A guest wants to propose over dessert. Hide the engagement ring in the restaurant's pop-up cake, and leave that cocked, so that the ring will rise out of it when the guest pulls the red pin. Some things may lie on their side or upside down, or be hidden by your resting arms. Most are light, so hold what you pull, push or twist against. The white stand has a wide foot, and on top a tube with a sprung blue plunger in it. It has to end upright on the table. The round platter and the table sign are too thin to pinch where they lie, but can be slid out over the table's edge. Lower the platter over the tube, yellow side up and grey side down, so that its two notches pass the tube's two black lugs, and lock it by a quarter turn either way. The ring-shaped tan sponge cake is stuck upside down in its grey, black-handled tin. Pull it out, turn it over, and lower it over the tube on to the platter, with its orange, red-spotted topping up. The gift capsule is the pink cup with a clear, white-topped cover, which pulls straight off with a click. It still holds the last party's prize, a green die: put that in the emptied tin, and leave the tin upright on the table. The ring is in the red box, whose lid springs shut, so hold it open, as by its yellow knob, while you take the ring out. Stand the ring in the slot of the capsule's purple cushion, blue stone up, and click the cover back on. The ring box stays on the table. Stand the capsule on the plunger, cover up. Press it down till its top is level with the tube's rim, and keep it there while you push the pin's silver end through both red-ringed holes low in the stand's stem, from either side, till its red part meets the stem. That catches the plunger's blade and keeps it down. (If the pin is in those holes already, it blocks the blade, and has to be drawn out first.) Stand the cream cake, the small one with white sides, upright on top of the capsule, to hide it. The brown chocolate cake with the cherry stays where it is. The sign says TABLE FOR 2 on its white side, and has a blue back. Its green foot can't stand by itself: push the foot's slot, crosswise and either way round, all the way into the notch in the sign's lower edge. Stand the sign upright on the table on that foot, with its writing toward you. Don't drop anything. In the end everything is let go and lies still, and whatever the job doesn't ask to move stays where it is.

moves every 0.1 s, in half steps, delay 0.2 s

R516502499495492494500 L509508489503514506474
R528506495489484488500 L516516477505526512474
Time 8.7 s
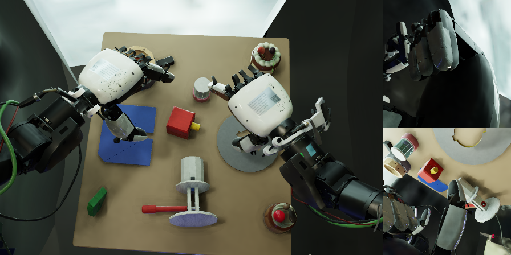C572 R523688321425566499542546422094 L488681323584546473543471585094

R554508502488482478500 L524526467508538517482
R569506507488482476500 L530528464509544519493
R572506507488484473500 L531530466509546519500
R569504510491486473500 L532526467508544517500
R562502508491488476500 L532524470508542517500
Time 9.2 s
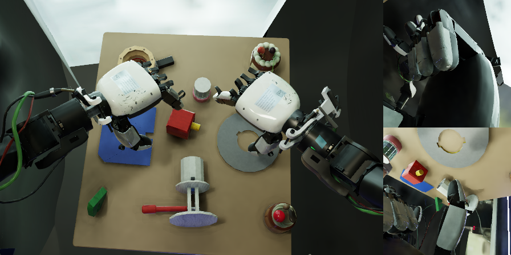C572 R533691318439575474563527427094 L494688313561560449575477562071

R558502506491488476500 L534520469509542516500
R555502503491488473500 L537520466508546517500
R552500503491488473500 L537520463506548519500
R548498502491488473500 L540520463506546519500
R544498500490486474500 L541518462506546519500
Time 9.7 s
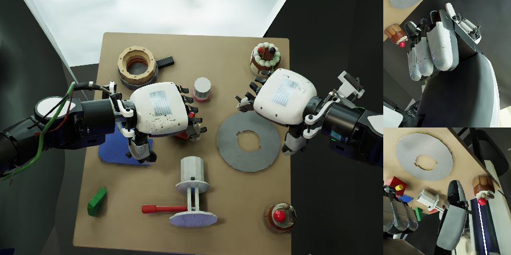C572 R545692317458581460573505432094 L499694306531570436594488532071

R534496498491488478500 L538514467507542516500
R523496498491488481500 L534510471505534514500
R507496499496492490500 L522504482501518507500
R497498503 L513500493501508501500
R494500500 L504500499
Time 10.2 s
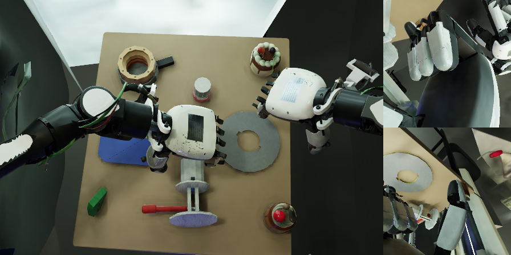C572 R554692316477584451578486439094 L506698298502575434600500503071

R496500498
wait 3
L500516503
L500532503
L497546500
L497550494
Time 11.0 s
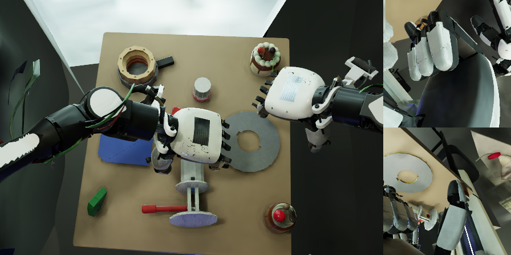C572 R553692316477584451578486439094 L506699299502576435600499502071

L499550496
L499550496
L499532496
L500516494
L502504496
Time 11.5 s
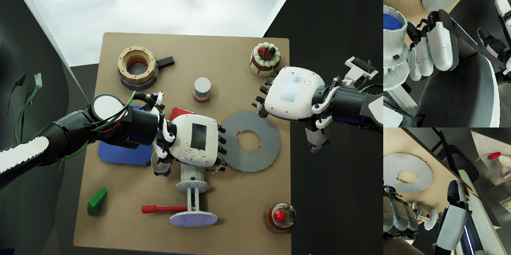C572 R553692316477584451578486439094 L505709299501576435600500502071

hold
hold
hold
L500502500500500500460
L500502500500500500460
L500502500500500500460
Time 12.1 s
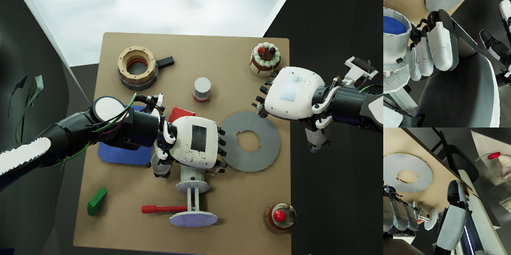C572 R553692316477584451578486439094 L506710299501576435600500502060

L499502499500500500460
L499502499500500500460
L500502500500500500460
hold
hold
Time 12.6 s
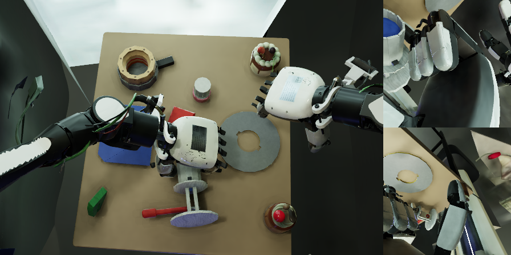C572 R553692316477584451578486439094 L506710299502576434600500502045

hold
hold
L503472497499498499490
L506444497
L506460497504504499490
L504486502511510498490
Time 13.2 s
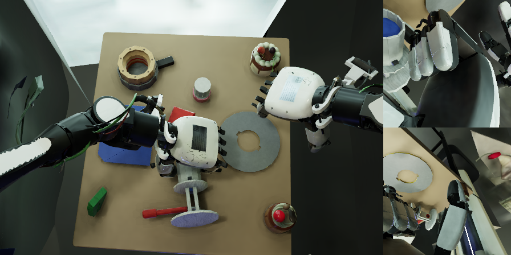C572 R553692316477584451578486439094 L506706298501575434600501503045

L503484492523520501490
L508462479531526501490
L519438471537534496490
L524432470541536494490
L519440471543538490490
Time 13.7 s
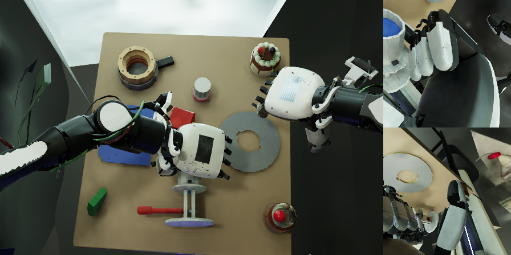C572 R553692316477584451578486439094 L508702296490588453599504485045

L518444470543538487490
L514452468539536486490
L512454469539536483490
L512458469539536480490
L510462469536536480490
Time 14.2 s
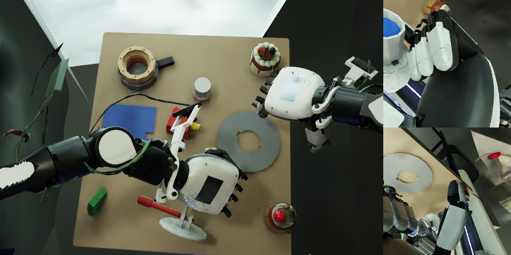C572 R553692316477584451578486439094 L512690290490599494589506455045

L508470468535536479490
L507476469533536477490
L505482470531534474490
L505484473528534471490
L504490472525534471490
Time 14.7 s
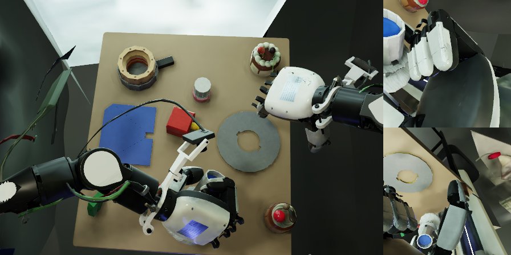C572 R553692316477584451578486439094 L517682284516595528571508430045

L505494473524536470490
L506500478521536467490
L506504480518536467490
L511510476514536465490
L515510475514538462490
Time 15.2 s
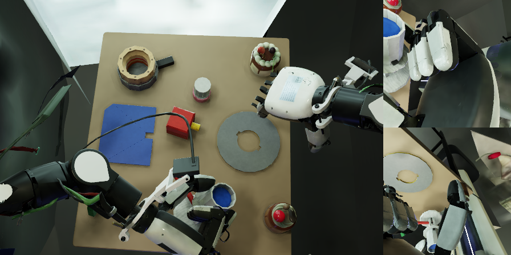C572 R553692316477584451578486439094 L519680278553576538548510413045

L516516477510536464490
L516518477507534463490
L515528484504526475490
L513536488501518483490
L509522495500508492490
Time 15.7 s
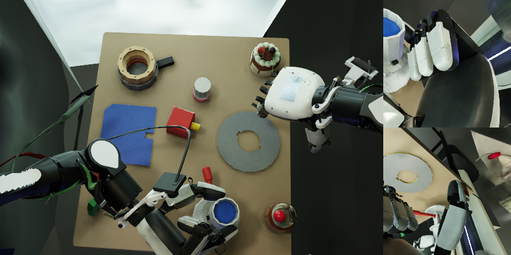C572 R553692316477584451578486439094 L521684272582551526524510403045

L506508497
L504494499
L503492500
L501492501
L500492503
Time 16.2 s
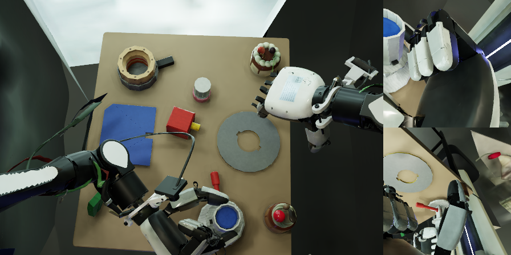C572 R553692316477584451578486439094 L522687272584549524522509403045

L501494501
L501494501
L501496501
hold
hold
hold
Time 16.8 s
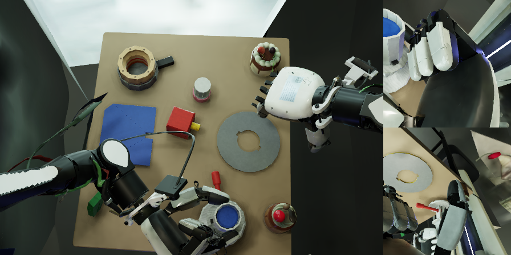C572 R553692316477584451578486439094 L522686272584549524522509403045

L500506500
L500512500
L500512500
L500516497
L500518497499500501490
L500514497
L501514499
L501516499
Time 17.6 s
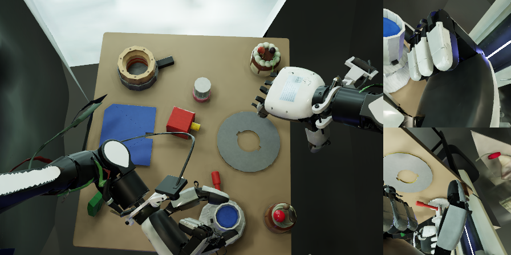C572 R553692316477584451578486439094 L523689272584549524522509403045

L500516500
L499514499
L500510497
L499510496
L499510496
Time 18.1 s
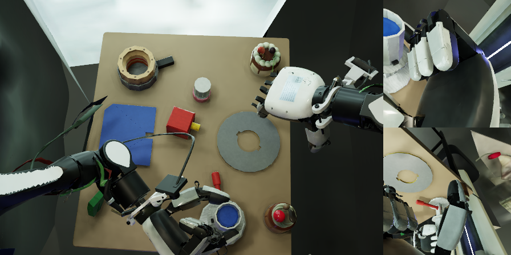C572 R553692316477584451578486439094 L523689272585548523522508403045

L499510496
L499508496
L497508497
L500500500500500500490
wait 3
R500500500500500500466 L500500500500500500527
R500500500500500500466 L500500500500500500527
R500500500500500500476 L500500500500500500523
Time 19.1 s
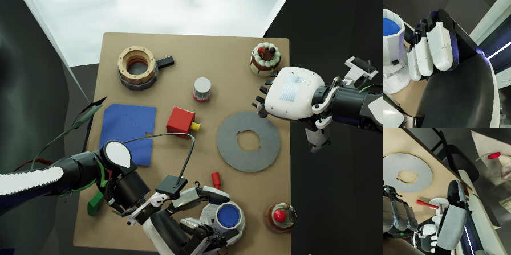C572 R553692316477584451578486439086 L523689272585548524523508403045

R500500500500500500490 L501494504499498499514
L503492506500498497509
L501494504501500499506
L500496503500500500505
L500496503500500500505
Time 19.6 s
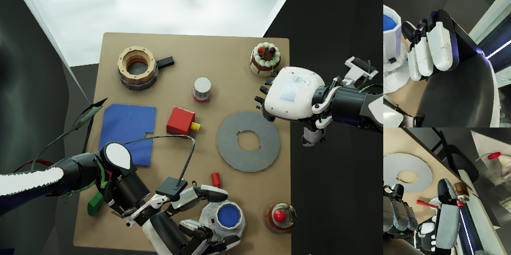C572 R553692316477584451578486439063 L523690272584549523522508403061

L500498500500500500505
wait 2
L479494495
L458488493
L441484489
L435486489
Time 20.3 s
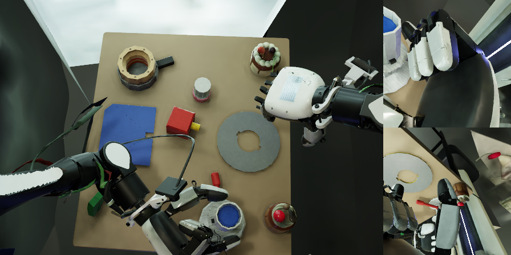C572 R553692316477584451578486439063 L519688271585548523522508403062

R499504499 L439486496491494505500
R497508497499498499500 L443486504483490508500
R496510496 L454486515470482512500
R495512494 L464490526461478517500
R496512493497496500500 L471490530454474518500
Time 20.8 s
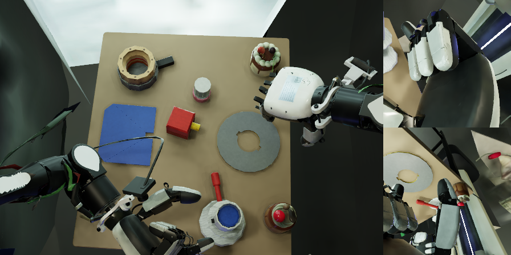C572 R553692316477584451579486440063 L509685272581554523528498404062

R497512494 L472490529453474517500
R495512494 L471490527451476518500
R496512496499498499500 L471490527453476520500
R496512496 L472488532454474518500
R496512496497496500500 L472490532454474518500
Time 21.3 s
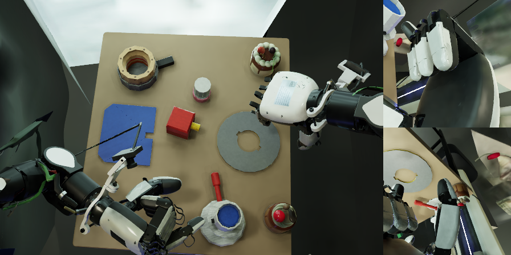C572 R552695315478583449580485442063 L503683279567574511550465421062

R495514494 L472492534454474518500
R496514496 L473490536454474518500
R496514496499498499500 L475490537456474517500
R496512496 L475488537454474515500
R496512496497498500500 L473490539454474515500
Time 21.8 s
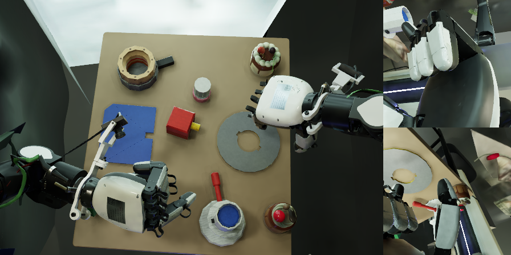C572 R550697314480583448581485444063 L497682287554583488571447454063

R497512494 L472490540454472515500
R497514494499496499500 L472490540454472515500
R497514494 L473490539456472514500
R496514496 L473490539456470514500
R497514497497498500500 L470490539454470513500
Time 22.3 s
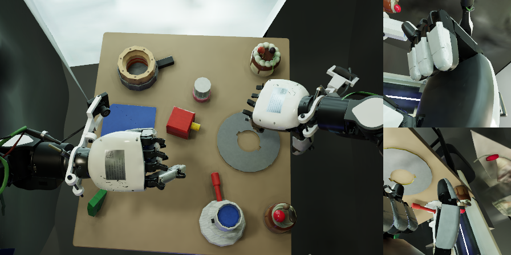C572 R549700313481583447583484446063 L492680295549579463584446496063

R499514496 L470490539454470513500
R499514496497498500500 L468492538456470514500
R497514494 L466496543458468514500
R496516496499498501500 L465496541458466514500
R496516496 L465498538457466513500
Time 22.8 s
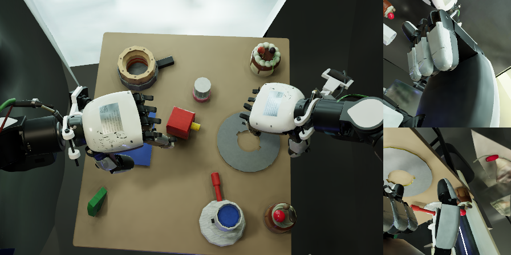C572 R548702312482582446583484447063 L486678302553563443585463537063

R497516494497498500500 L468498538457464513500
R497516494 L469498537459464511500
R497514497499498499500 L470498536463464510500
R497512497 L475498529469470507500
R497510497499498499500 L479500525476476506500
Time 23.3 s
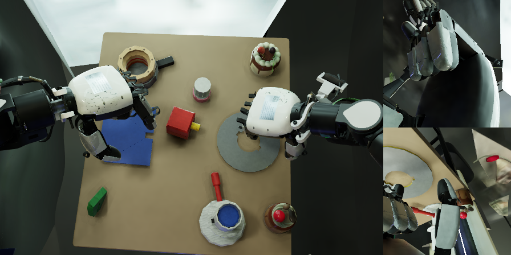C572 R547706311482581444585484449063 L479678308564543437572494569063

R500508497 L488500517489486502500
R501506499 L494500511
hold
hold
hold
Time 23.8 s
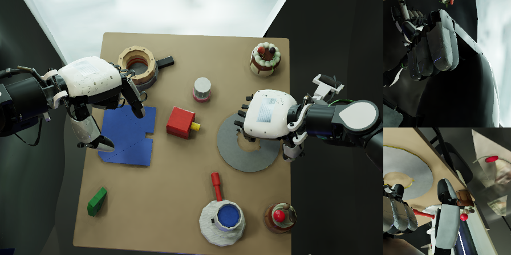C572 R547707311483581444585483450063 L476678311570538440564503577063

R504506502
R507510504
R506510503
R504512502
R503514500
R501516499
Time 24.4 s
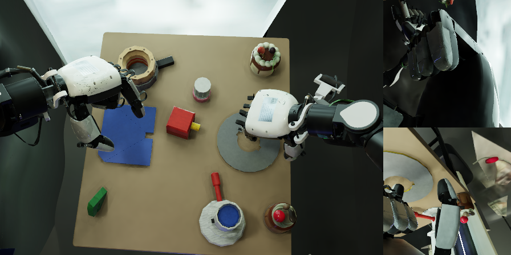C572 R547708312483581444585483450063 L476678311570539440564503577063

R501516499
R499510499
R499506499
R499504499
R499504499
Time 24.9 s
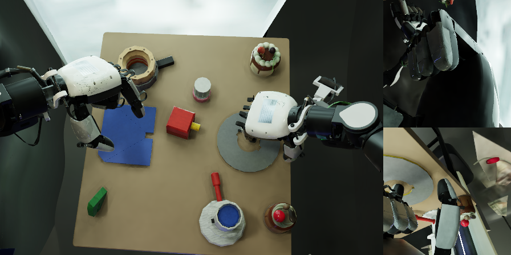C572 R548710312482581444585483450063 L476678311570539440564503577063

R499504499
R499504499
R499504499
R500500500
hold
R500498500
hold
R513500499
R526502498
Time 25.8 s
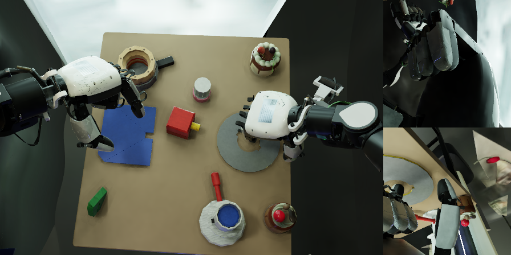C572 R548710312482581444585483449062 L476678311570539440564503577063

R537502496
R545500496
R554500496
R557500499
R557500499
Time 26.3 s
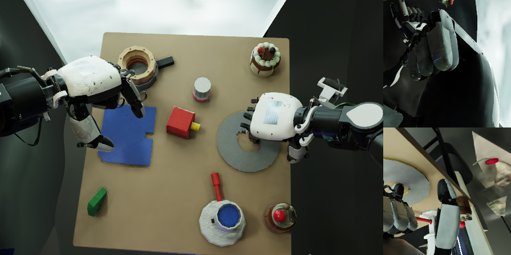C572 R551711311482580443586485451062 L476678311570539440564503577063

R558500501
R557500499
R552500500
R547500500
R535500503
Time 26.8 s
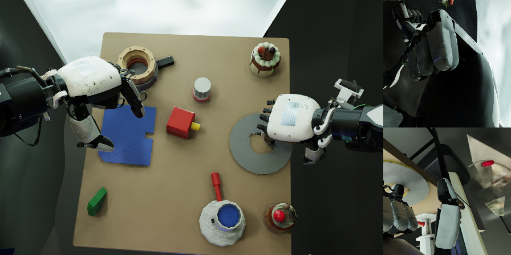C572 R559711310481580443586485451062 L476678311570539440564503577063

R532500503
R532500503
R535500503
R537500501
R534500501
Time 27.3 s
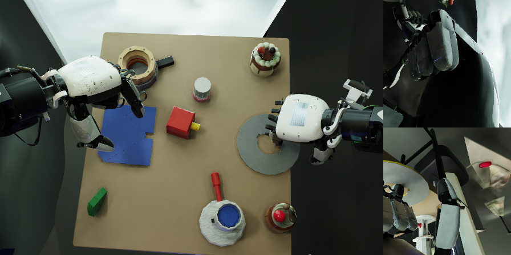C572 R562711310481580443586485451062 L476678311570539440564503577063

R528500501
R524500502
R521502502
R521502502
R518500502
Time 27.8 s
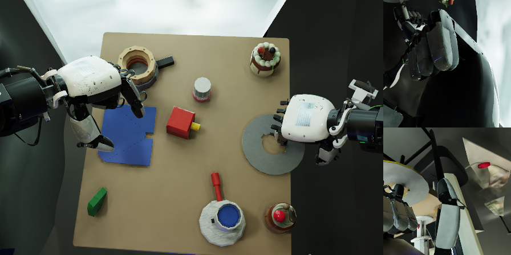C572 R564711310481580443586485451062 L476678311570539440564503577063

R518500502
R515500502
R513502502
R507502502
R504502502
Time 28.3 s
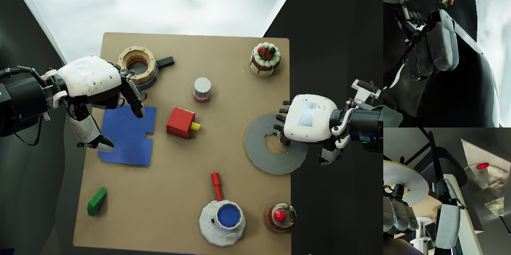C572 R566710310482580443585484450062 L476678311570539440564503577063

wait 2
R490486501
R477470499
R476450501
R473432500501498510500
R474434502495510515500
